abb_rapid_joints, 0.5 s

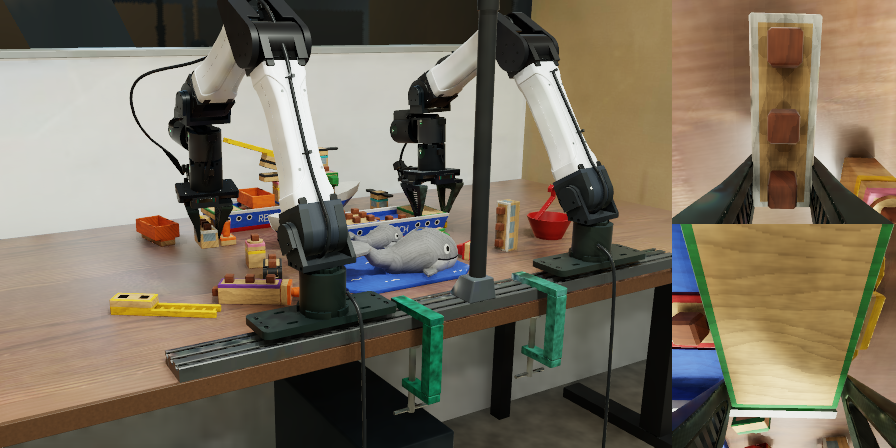R joints 7 121 89 -62 -2 6, 371 -195 50, -9 1 -100, 3 -100 -1, 67. L joints 4 114 80 -47 3 13, 401 277 59, 16 -4 -99, -15 -99 2, 32. Camera -784 651 379, 86 -46 -24, -47 -88 0
T_ROB_R: MoveAbsJ [7.2,121.1,88.6,-62.3,-1.8,6.1], vmax, fine, tool0;
T_ROB_R: g_MoveTo 67.3;
T_ROB_L: MoveAbsJ [3.9,113.9,79.8,-46.6,3.4,13.2], vmax, fine, tool0;
T_ROB_L: g_MoveTo 31.5;

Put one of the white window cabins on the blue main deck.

T_ROB_R: MoveAbsJ [6.5,115.4,94.8,-71.1,-1.1,4.9], vmax, fine, tool0;
T_ROB_R: g_MoveTo 66.0;
T_ROB_L: MoveAbsJ [-2.3,114.8,99.2,-61.7,5.6,25.7], vmax, fine, tool0;
T_ROB_L: g_MoveTo 19.8;
